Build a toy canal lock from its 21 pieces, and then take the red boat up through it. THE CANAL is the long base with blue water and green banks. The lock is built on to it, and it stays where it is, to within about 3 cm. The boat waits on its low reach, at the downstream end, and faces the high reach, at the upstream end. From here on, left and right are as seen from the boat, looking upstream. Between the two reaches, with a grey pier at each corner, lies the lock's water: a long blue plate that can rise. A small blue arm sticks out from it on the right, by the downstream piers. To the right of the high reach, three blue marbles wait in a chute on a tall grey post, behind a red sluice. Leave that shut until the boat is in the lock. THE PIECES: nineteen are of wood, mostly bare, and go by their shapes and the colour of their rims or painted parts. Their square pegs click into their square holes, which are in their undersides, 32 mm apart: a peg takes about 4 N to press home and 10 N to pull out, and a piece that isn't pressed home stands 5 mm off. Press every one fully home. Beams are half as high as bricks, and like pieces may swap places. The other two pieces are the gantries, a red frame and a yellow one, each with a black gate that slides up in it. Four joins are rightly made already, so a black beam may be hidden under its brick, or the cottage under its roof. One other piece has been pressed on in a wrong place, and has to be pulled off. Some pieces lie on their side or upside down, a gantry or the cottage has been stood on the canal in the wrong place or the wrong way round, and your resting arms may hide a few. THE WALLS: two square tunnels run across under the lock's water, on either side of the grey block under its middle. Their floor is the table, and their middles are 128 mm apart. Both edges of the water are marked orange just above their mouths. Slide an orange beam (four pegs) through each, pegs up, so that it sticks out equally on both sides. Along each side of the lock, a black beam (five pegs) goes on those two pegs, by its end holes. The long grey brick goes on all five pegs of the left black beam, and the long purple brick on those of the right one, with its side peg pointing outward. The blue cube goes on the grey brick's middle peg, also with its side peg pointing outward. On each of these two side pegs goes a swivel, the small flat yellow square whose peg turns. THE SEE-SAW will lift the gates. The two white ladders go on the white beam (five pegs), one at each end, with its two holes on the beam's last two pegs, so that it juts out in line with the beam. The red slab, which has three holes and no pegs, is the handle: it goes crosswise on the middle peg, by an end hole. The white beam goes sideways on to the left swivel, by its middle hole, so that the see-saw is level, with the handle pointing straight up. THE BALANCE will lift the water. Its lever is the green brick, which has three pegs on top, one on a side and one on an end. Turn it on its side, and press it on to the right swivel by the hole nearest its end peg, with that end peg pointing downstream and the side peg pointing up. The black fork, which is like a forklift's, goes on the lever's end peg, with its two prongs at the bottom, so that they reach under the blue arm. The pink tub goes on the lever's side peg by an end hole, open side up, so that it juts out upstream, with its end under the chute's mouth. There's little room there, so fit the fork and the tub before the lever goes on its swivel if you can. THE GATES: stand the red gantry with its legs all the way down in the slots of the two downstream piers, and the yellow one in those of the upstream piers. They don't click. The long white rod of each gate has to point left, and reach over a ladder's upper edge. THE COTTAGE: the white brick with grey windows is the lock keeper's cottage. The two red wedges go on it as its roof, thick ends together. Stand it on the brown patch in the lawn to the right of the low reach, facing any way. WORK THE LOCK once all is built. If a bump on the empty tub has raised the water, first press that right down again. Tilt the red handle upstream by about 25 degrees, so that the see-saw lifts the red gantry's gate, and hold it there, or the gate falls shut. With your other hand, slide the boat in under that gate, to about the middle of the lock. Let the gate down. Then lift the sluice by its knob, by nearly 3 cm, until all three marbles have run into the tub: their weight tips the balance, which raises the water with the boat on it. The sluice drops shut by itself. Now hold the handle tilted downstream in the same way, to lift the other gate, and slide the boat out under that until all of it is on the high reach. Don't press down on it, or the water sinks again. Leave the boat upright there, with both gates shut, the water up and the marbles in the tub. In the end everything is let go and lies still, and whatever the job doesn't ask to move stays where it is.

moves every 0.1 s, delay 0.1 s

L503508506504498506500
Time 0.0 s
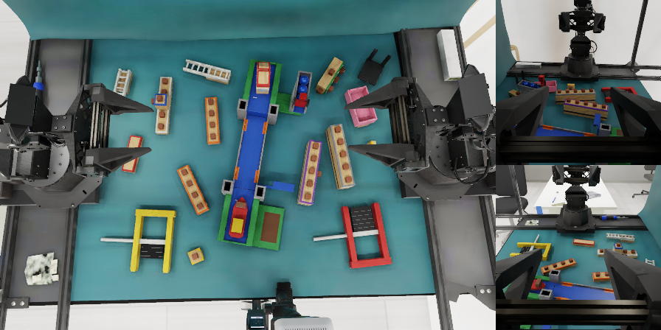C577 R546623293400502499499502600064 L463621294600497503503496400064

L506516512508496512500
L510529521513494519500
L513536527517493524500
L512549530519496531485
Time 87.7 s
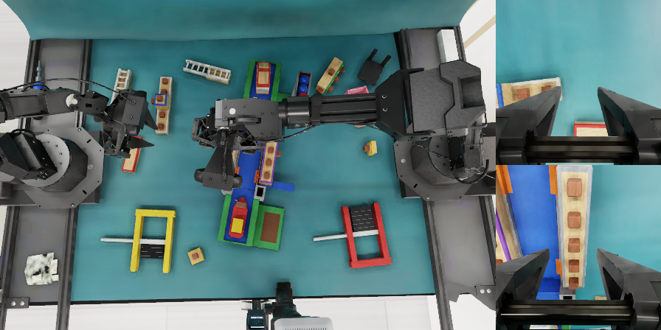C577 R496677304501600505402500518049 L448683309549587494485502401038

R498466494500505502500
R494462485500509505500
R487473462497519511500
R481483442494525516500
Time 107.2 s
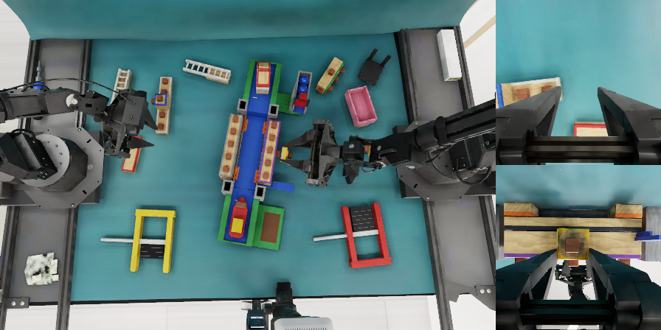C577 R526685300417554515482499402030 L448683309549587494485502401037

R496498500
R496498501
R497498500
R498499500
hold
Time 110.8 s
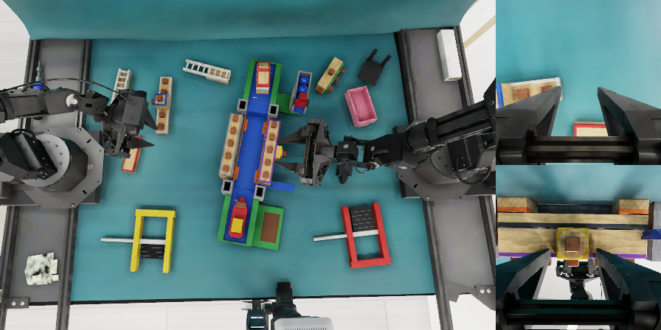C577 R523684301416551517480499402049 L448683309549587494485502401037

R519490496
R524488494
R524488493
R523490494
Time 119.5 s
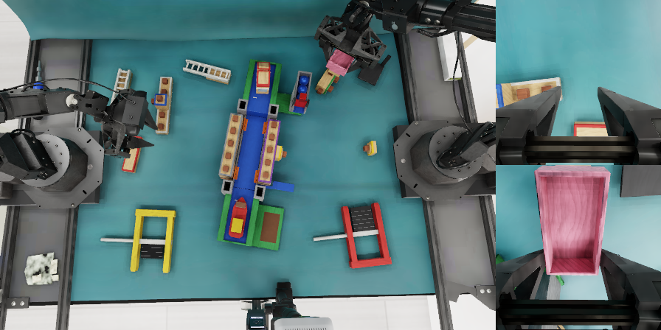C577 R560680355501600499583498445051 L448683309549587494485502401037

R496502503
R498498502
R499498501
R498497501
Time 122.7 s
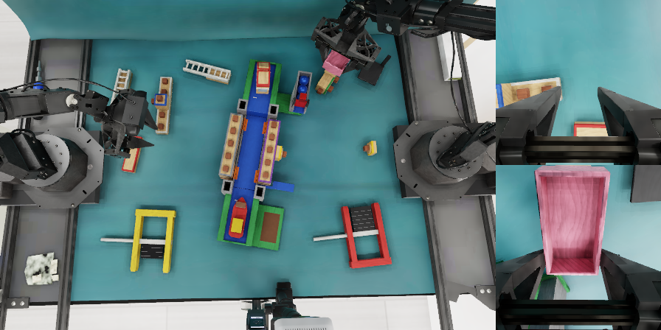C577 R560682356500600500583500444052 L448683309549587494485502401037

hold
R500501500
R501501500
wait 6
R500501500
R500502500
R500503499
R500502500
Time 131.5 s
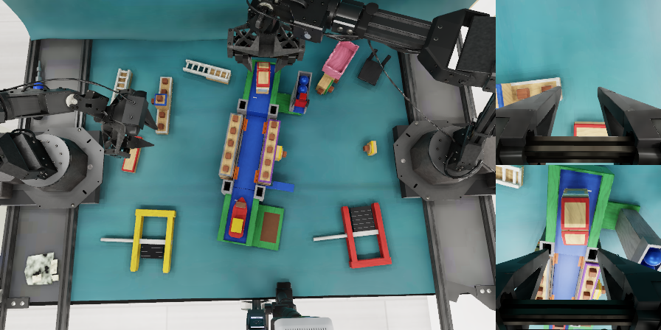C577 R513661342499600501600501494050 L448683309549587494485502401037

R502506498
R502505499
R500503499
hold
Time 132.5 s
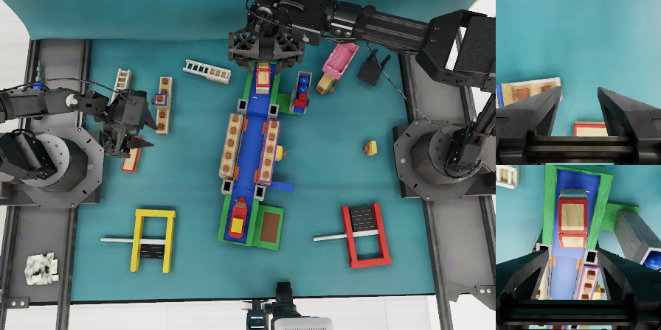C577 R513665342500600501600500494050 L448683309549587494485502401037

R500526500
R500522500
R500517500
R500509500
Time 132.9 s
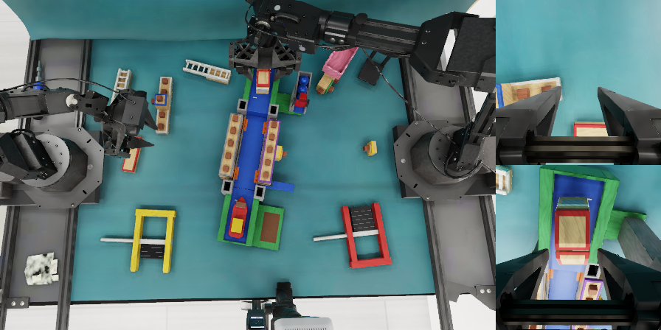C577 R513674342500600501600500494050 L448683309549587494485502401037

R500504500
hold
hold
hold
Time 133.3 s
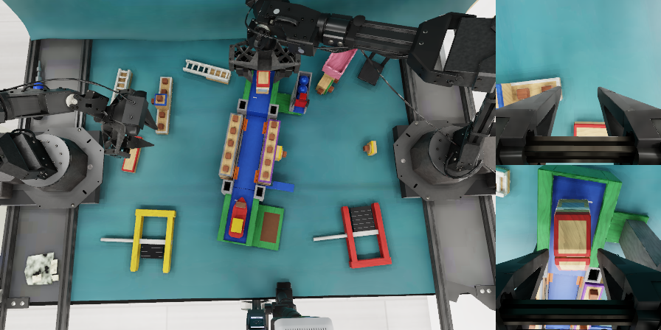C577 R513674342500600501600500494050 L448683309549587494485502401037

hold
R501500500500500501466
R500500500500500501466
R500499500500500501479
R500498499500500501487
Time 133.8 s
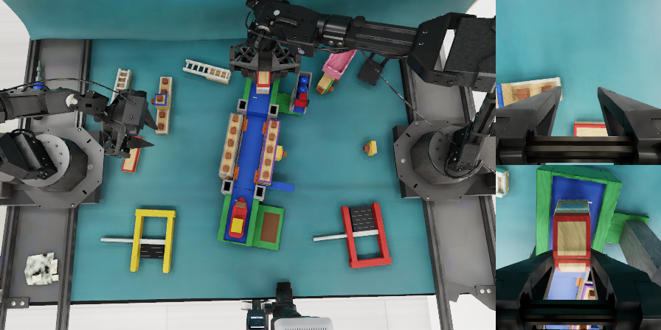C577 R513675342500600500600500494030 L448683309549587494485502401037

R500498499500500501487
R500498500500500501487
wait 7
R500498501
R500487501
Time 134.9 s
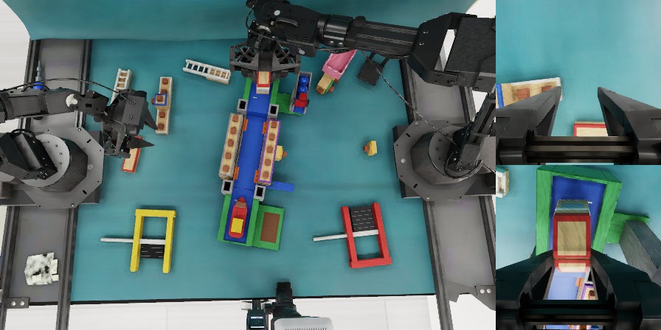C577 R513675342500600501600500494030 L448683309549587494485502401037

R501477501
R496466491
R490458483501501501490
R482466458501502502490
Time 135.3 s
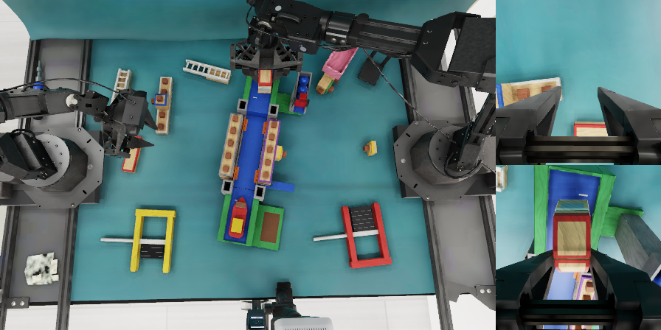C577 R513669339502600499600498493030 L448683309549587494485502401037

R478479438501502502490
R479487426502501502490
R482489423502502502490
R489491423501503502490
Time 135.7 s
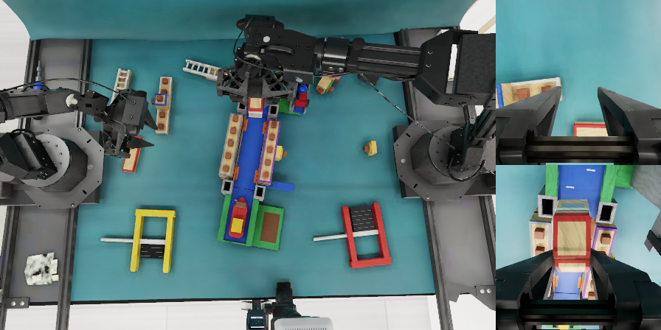C577 R506665315501600500599499490030 L448683309549587494485502401037

R495493425501503501490
R501494425501503501490
R505493424
R510493425501502501490
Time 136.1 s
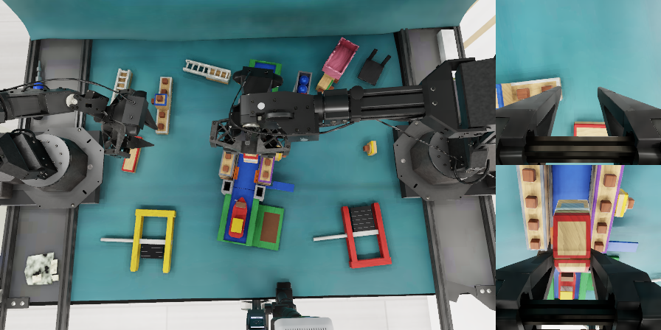C577 R506665285501600500599499485030 L448683309549587494485502401037

R514494425501503501490
R519496428501503501490
R523498428500503501490
R521515444
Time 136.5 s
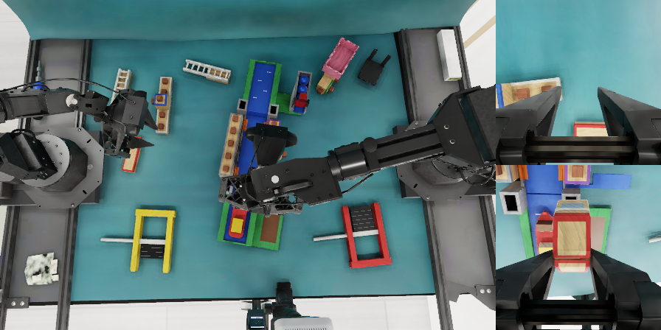C577 R512665261502600501598499481030 L448683309549587494485502401037

R517530458500502501490
R509538480
R504543494
R501540501
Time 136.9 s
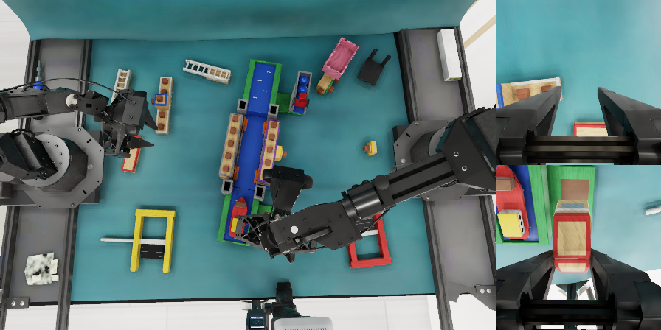C577 R516677250499600500598501480030 L448683309549587494485502401037

R500533503
R500521504
R500512503
R501506503
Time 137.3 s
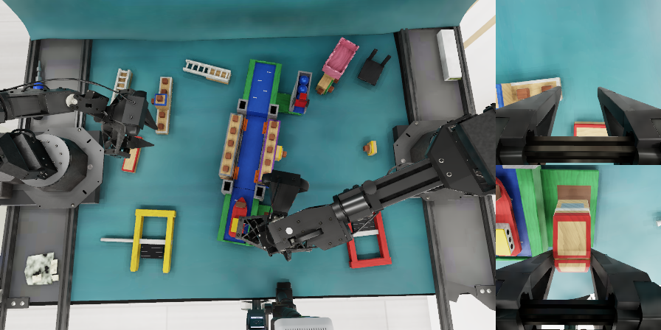C577 R516682250499600500598501480030 L448683309549587494485502401037

R501506503
R501506503
R500505504
R500504503
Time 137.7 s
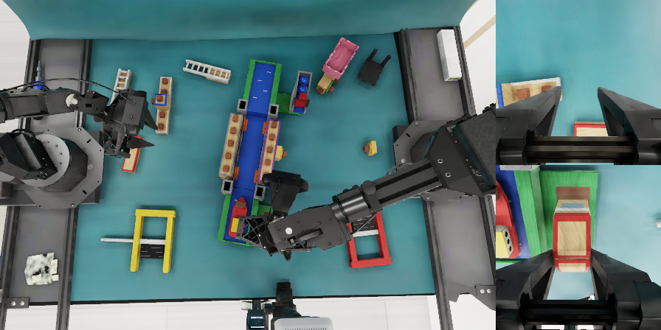C577 R516683250500600500598500480030 L448683309549587494485502401037

R500502502
hold
hold
hold
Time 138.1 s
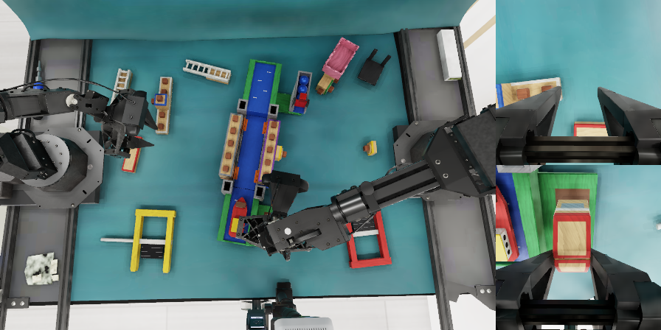C577 R516684251500600501598500480030 L448683309549587494485502401037

hold
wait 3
R500506499
R500512500
R500513501
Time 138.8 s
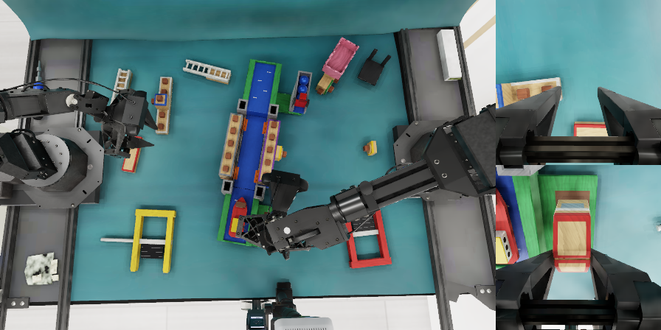C577 R516686251501600501598500480030 L448683309549587494485502401037

R500512501
R500507500
R500503500
hold
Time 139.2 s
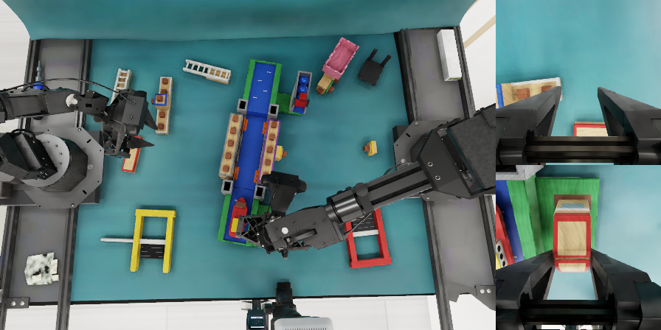C577 R516688251501600501598500479030 L448683309549587494485502401037

hold
hold
R500500500500500500520
R500500500500500500520
R500494500500500500514
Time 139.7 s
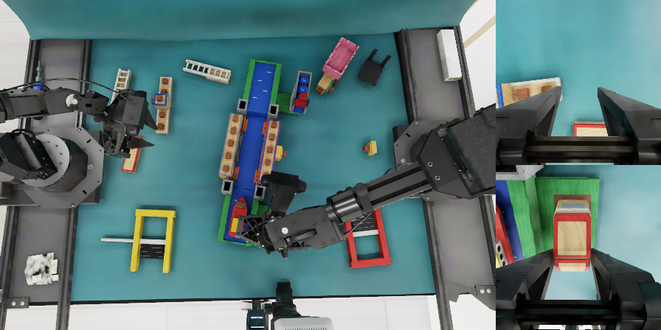C577 R516688251501600501598500479048 L448683309549587494485502401037

R500488500
R500480500
R497470499
R495465498
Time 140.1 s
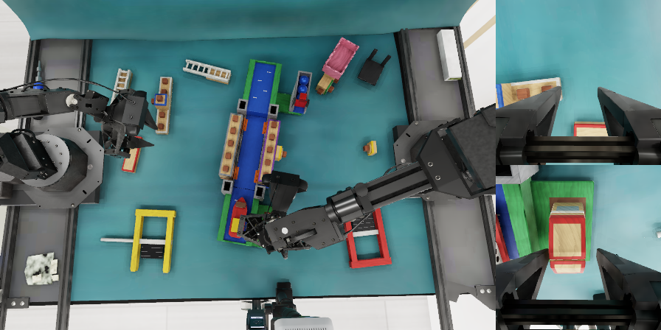C577 R517686251503600502598497479048 L448683309549587494485502401037

R494465497499500503500
R495474498499500503500
R496481498499500503500
R496486498498500503500
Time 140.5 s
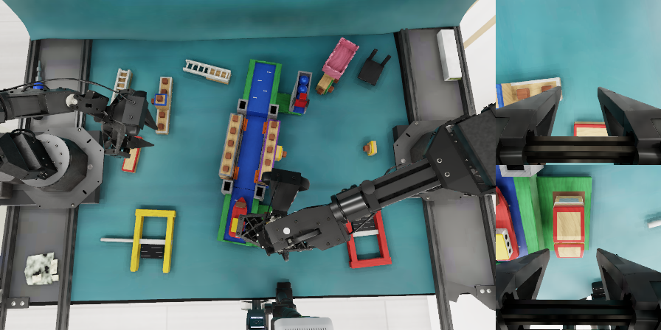C577 R517681251504600502598497480048 L448683309549587494485502401037

R496486498498500503500
R496487498499500503500
R496487497499500503500
R497491498
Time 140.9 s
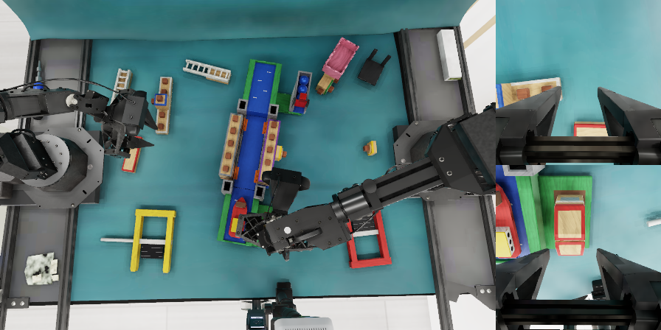C577 R516679251502600502598498479048 L448683309549587494485502401037

R498495498
R500498499
hold
hold
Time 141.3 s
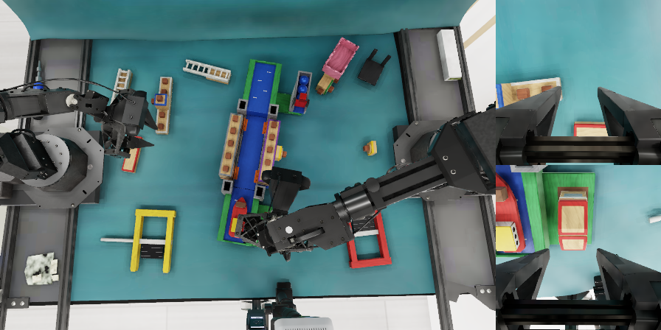C577 R516677251501600501598499479048 L448683309549587494485502401037

hold
hold
L504493503501507502500
L509486507502513503500
L514482515504522503500
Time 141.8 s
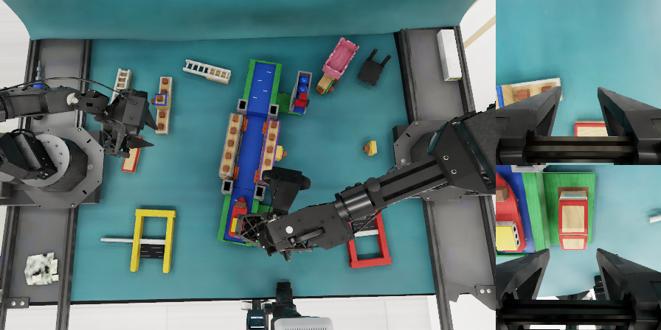C577 R516677251501600501598499479048 L450680310546588490474502403037

L517482521505527504500
L516483529505534505512
L515484535504539505512
L510489542502542505508
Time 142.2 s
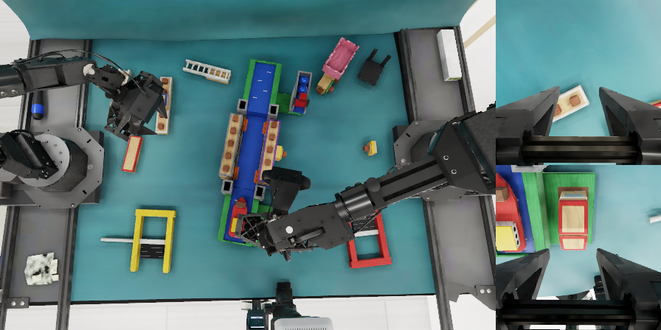C577 R516677251501600501598499479048 L454676317535591480440505420047

L506493546501543504500
L500499550498543503500
L495504552496542502500
L489509550493538501500
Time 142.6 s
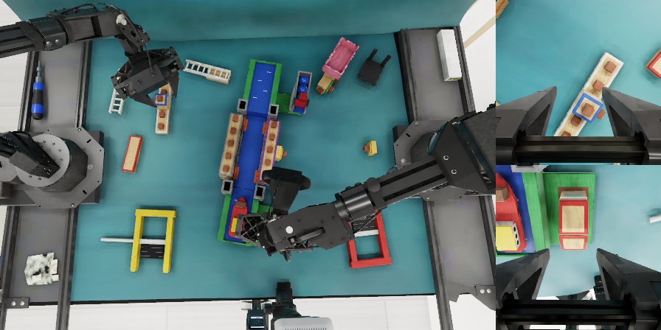C577 R516677251501600501598499479048 L454677335513592462405501469047

L485512547492535500500
L486515535493527499500
L488517524494520499500
L493515509497510499500
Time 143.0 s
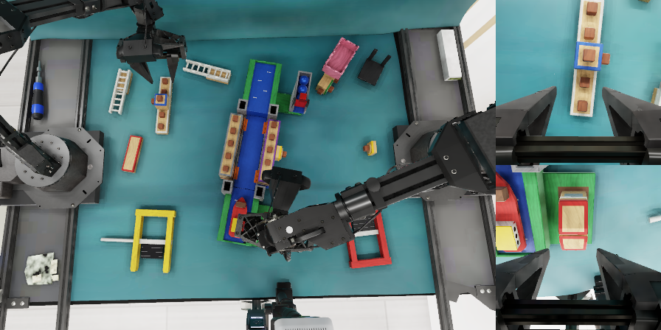C577 R516677251501600501598499479048 L450683346500588452400500499047

L497513499499504499500
L500506497
L499502497
L499498497
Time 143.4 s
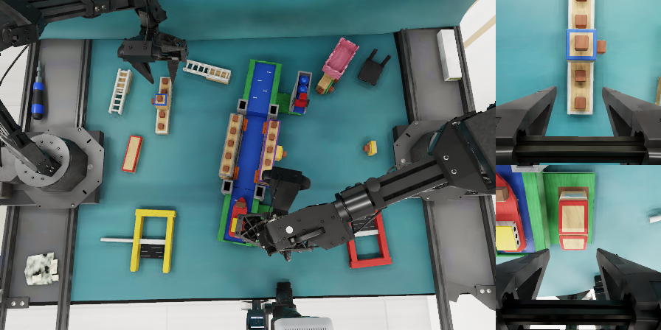C577 R516677251501600501598499479049 L449687346500588452400500502047

L499497497
L499497497
L499497497
L499496498
L500496498
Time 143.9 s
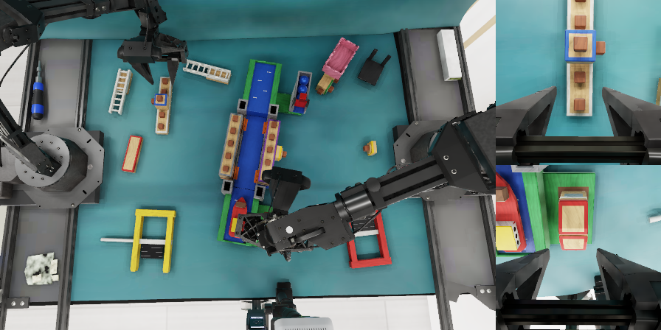C577 R516677251501600501598499479049 L449687346499587451400500502047

L500497499
L501496500
L500497501
hold
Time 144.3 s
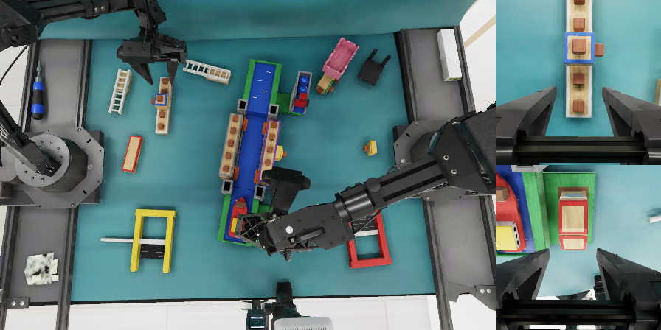C577 R516677251501600501598499479049 L449687346499587451400501502047

hold
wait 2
L501508496
L500516492
L501521488
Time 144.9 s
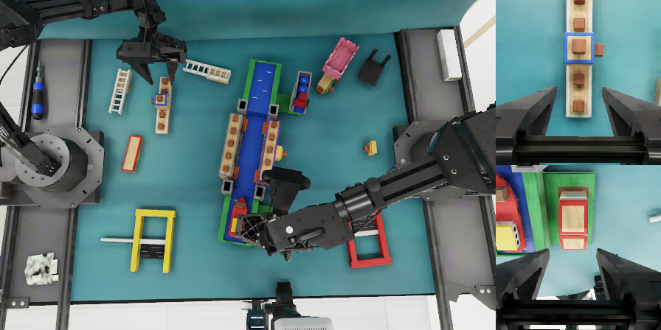C577 R516677251501600501598499479049 L448688345500588452400501502047

L501524486500500501500
L501523487
L500521488
L499515492
